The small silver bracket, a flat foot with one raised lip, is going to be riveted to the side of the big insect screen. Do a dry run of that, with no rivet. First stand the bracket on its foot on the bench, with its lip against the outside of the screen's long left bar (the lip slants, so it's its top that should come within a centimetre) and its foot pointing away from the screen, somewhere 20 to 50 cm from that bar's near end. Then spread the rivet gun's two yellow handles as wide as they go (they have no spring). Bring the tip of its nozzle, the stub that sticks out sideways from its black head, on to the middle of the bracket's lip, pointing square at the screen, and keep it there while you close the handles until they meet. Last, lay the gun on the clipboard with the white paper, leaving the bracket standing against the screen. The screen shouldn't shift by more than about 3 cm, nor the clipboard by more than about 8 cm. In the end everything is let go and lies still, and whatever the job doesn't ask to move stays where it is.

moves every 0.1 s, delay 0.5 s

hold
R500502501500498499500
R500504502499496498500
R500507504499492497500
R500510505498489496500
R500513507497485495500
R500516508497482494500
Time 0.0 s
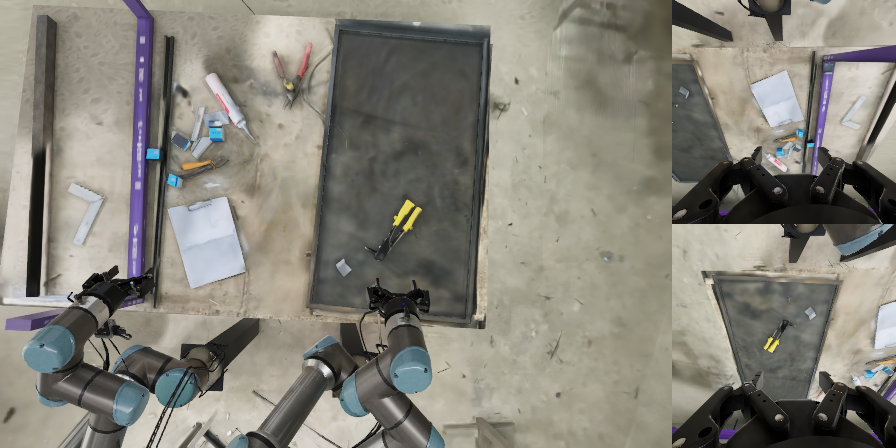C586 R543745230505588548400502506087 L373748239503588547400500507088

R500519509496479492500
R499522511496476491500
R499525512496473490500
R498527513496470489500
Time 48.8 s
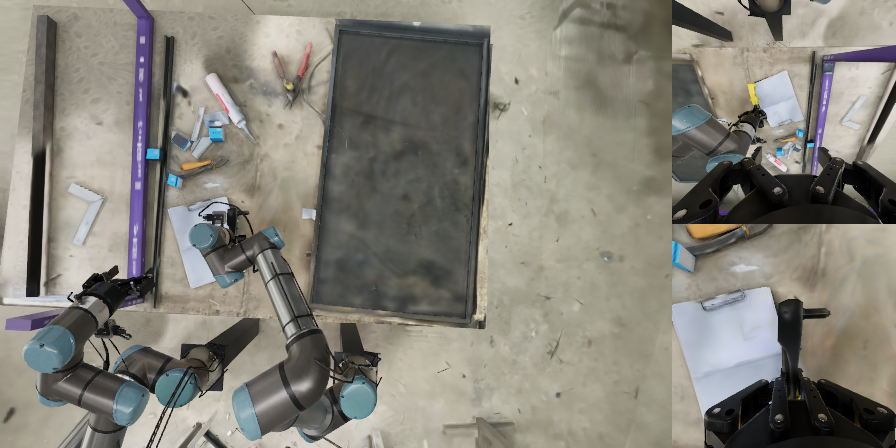C586 R412836260500600500600500502019 L373748239503588547400500507088

R474501498
R474501498500498500490
R475501498
R476500499500498500490
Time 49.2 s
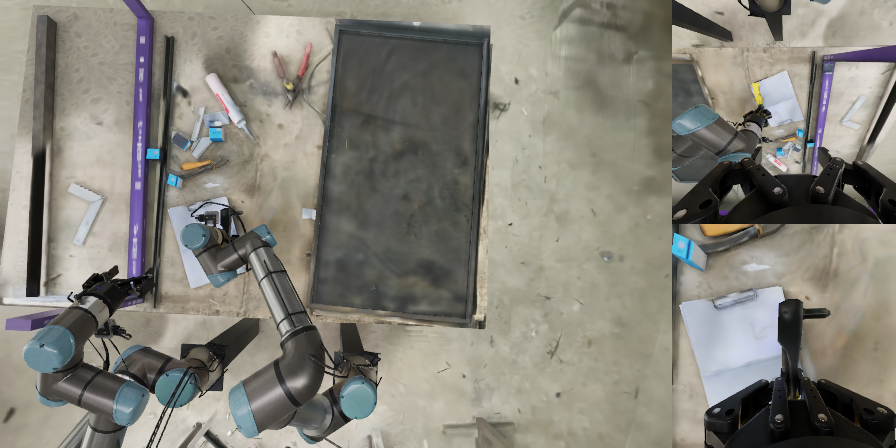C586 R406836260500600500600500504019 L373748239503588547400500507088

R477500499
R479500499500498500490
R481500499
R482501499
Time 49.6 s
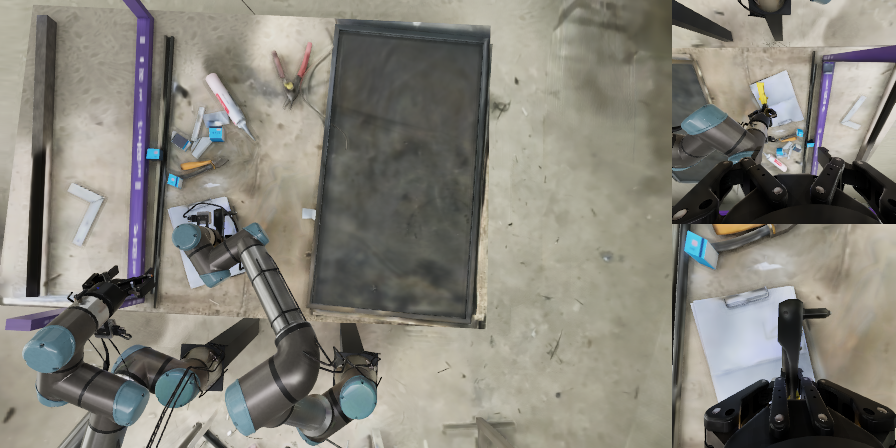C586 R400836259500600500600500506019 L373748239503588547400500507088

R484501499500498500490
R485501499
R486500499
R488500499
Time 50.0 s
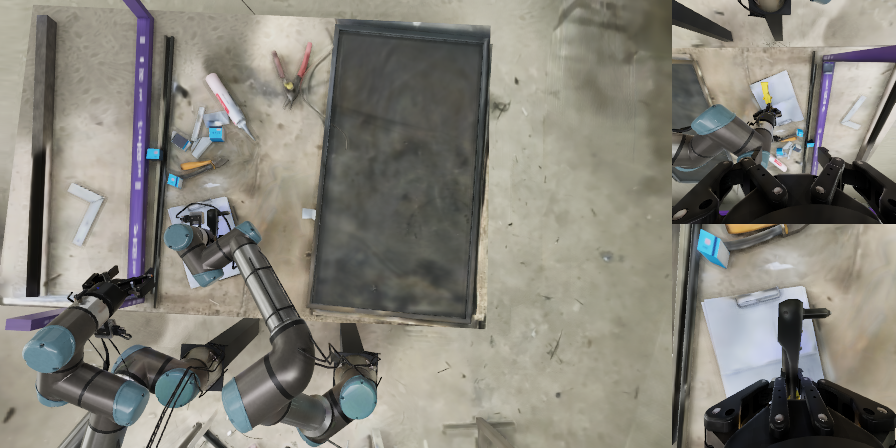C586 R395836259500600499600500507019 L373748239503588547400500507088

R489500499
R490500499
R491500499
R491500499500499500490
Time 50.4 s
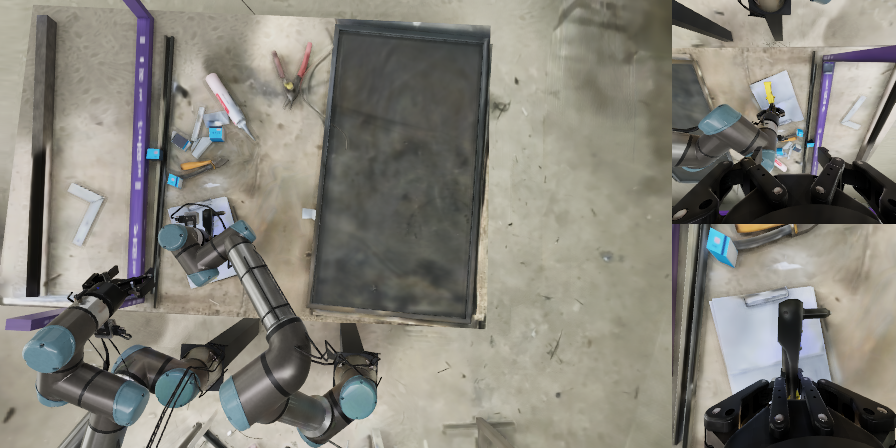C586 R391836259500600499600500508019 L373748239503588547400500507088

R492500499
R493500499
R494500499
R494500500
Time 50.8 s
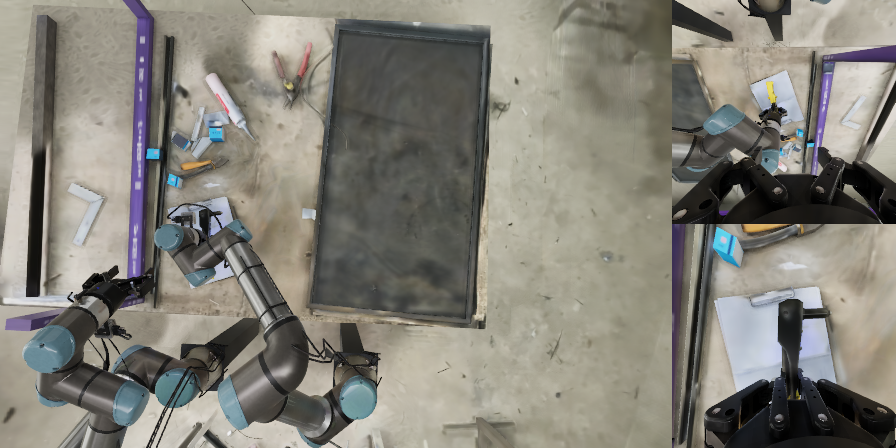C586 R388836259500600499600500509019 L373748239503588547400500507088

R494500500
R495500500
R495500499
R495500499
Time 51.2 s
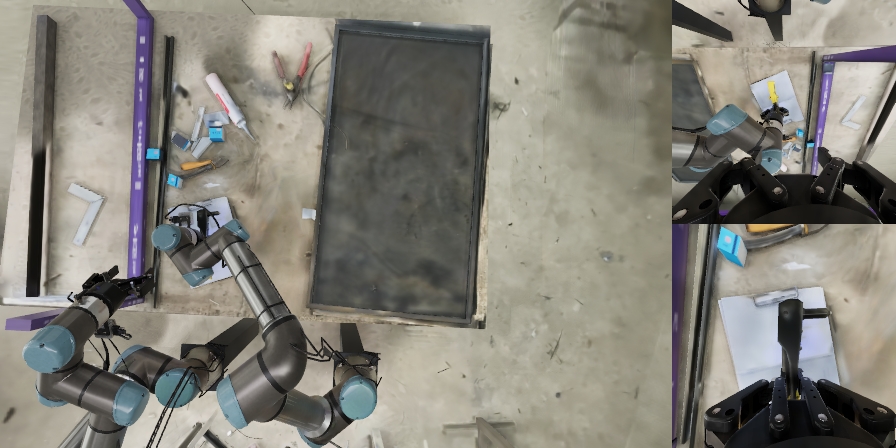C586 R387836259500600499600500510019 L373748239503588547400500507088

R495500499
R495500499501499500490
R495500500
R495501500
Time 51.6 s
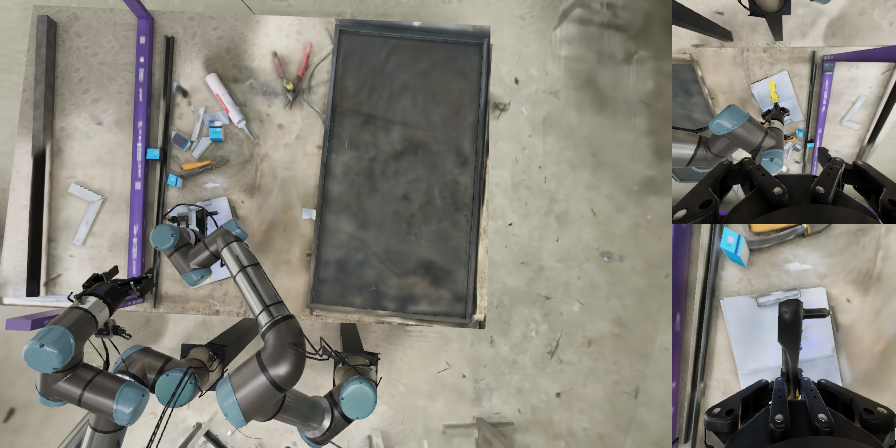C586 R385836259500600499600500510019 L373748239503588547400500507088

R495500500
R496500500
R497500500
R497500500
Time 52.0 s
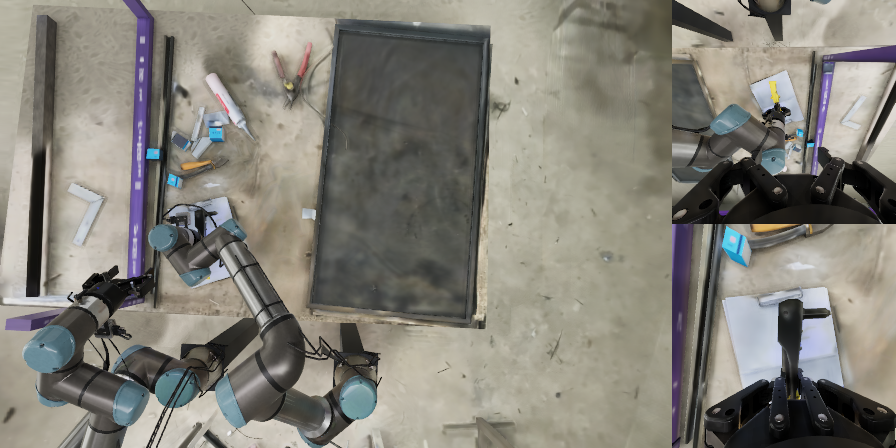C586 R385836259500600499600500510019 L373748239503588547400500507088

R498500500
hold
hold
hold
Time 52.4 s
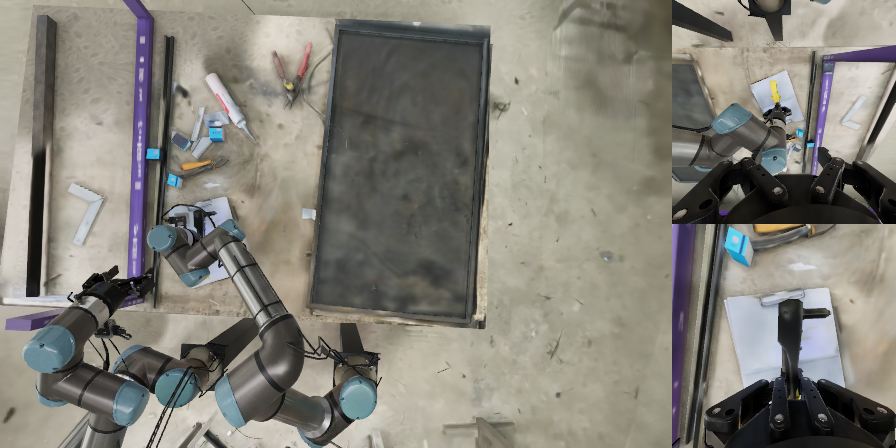C586 R384836259500600500599500511019 L373748239503588547400500507088

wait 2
R500504500
R500508500
R500510500
R501512499
R501513499
R501513499
R501511499
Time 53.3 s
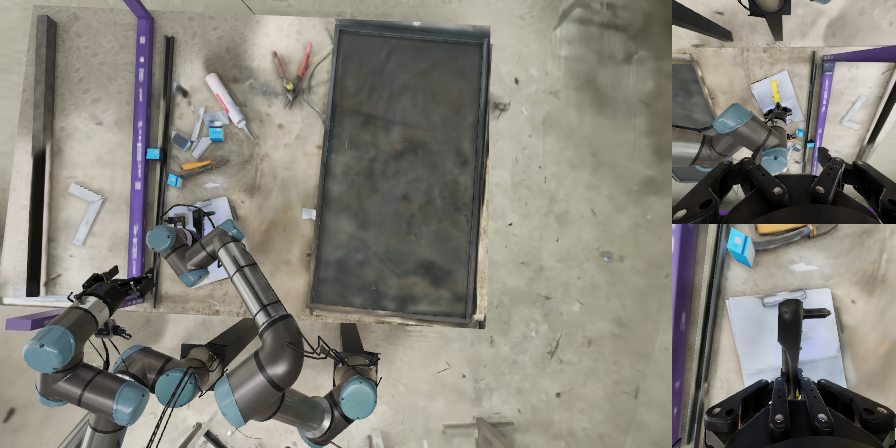C586 R383837259500600500599500511019 L373748239503588547400500507088

R501510499
R501510499
R501509499
R501509499
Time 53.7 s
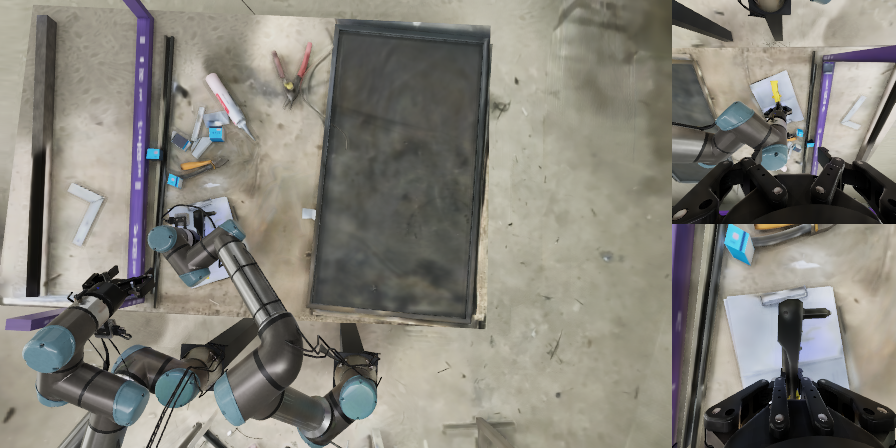C586 R383839259500600500599500511019 L373748239503588547400500507088

R501508499
R501507499
R501507500
R501506500
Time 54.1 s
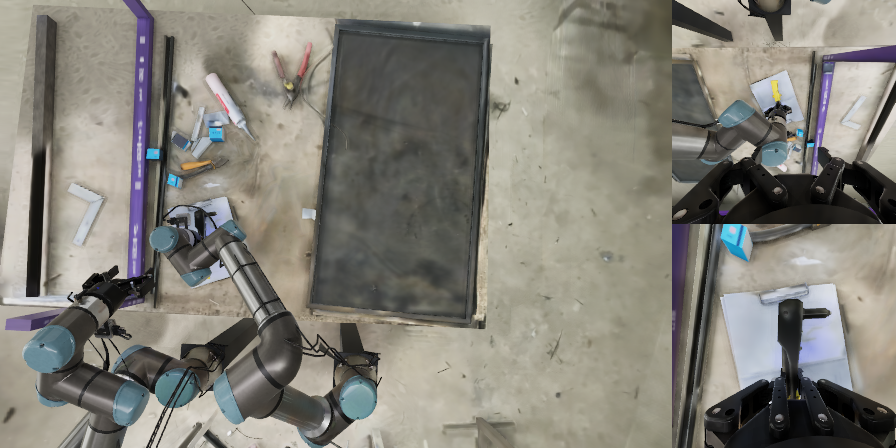C586 R383841259500600500599500511019 L373748239503588547400500507088

R501506500
R501506499
R501505499
R501505499
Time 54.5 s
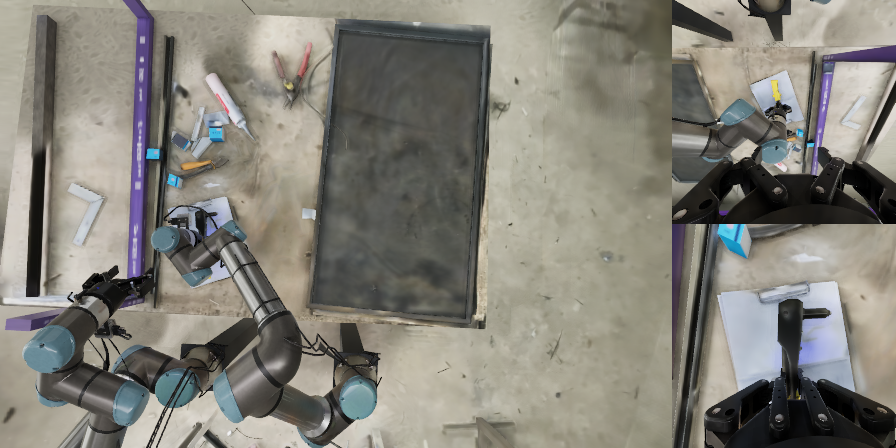C586 R383843259500600500599500511019 L373748239503588547400500507088

R501505499
R501505499
R501505500
R501505500
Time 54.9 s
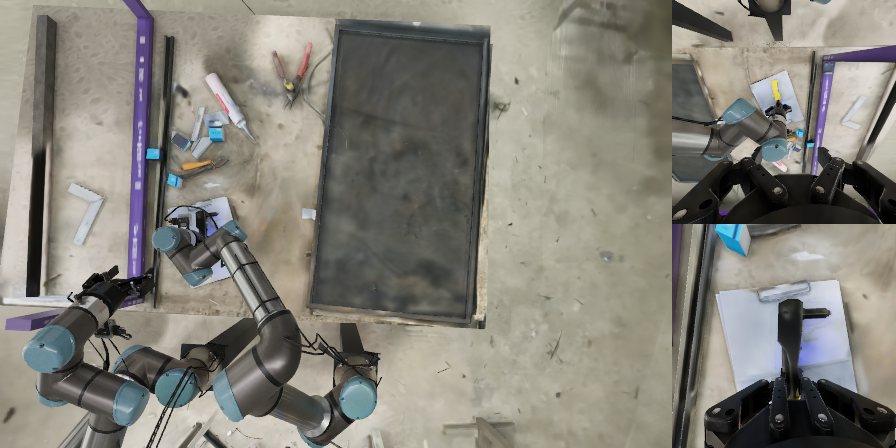C586 R383844259500600500599500511019 L373748239503588547400500507088

R501505500
R501505499
R501504499
R501503499
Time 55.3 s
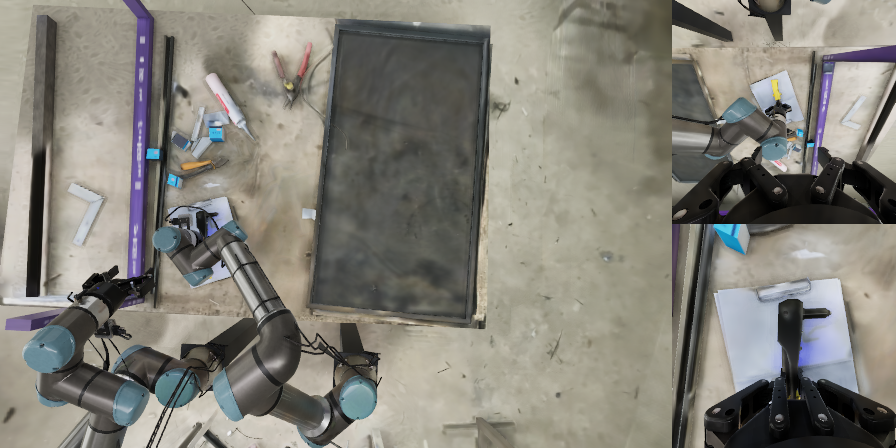C586 R383845259500600500599500511019 L373748239503588547400500507088

R501502499
hold
hold
hold
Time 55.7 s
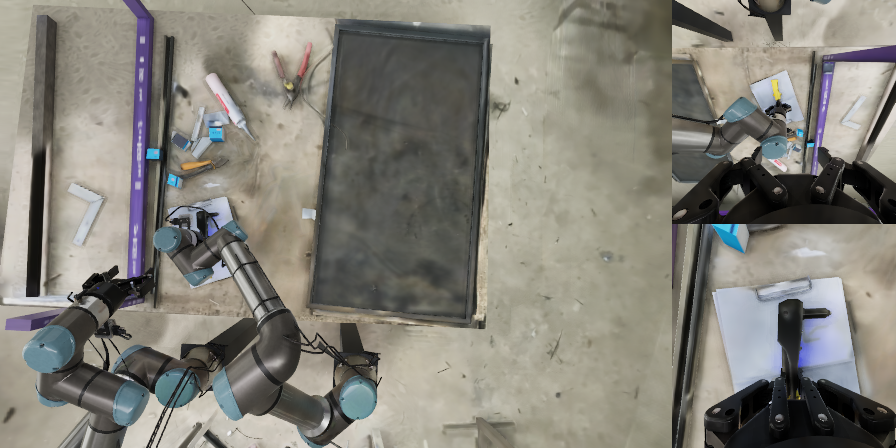C586 R383846259500600500599500511019 L373748239503588547400500507088

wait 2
R500500500499500500530
R500500500500500500530
R500500500500500500530
R499500501500500500530
R499499501500500500523
R499500501500500500507
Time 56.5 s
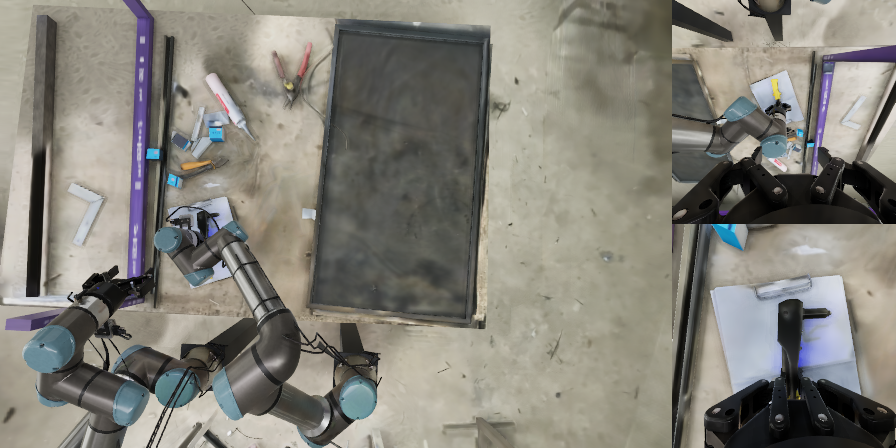C586 R383847259500600500599500511019 L373748239503588547400500507088

hold
hold
hold
hold
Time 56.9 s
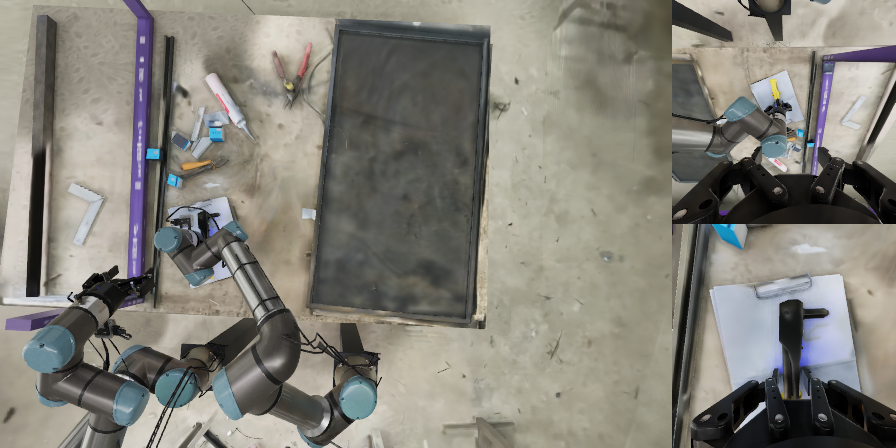C586 R383847258500600500599500511045 L373748239503588547400500507088

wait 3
R501486500
R501473500
R506458502
R511447504
R525442509500500501513
R538439513500500501513
R549437516500500501522
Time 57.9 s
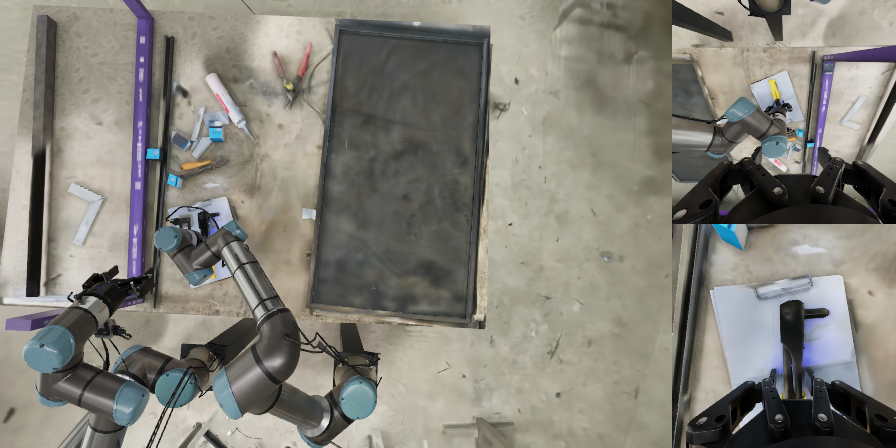C586 R383847259501600500599499511049 L373748239503588547400500507088

R557437517500500500522
R545452513500500500512
R532467509500500500509
R518481505
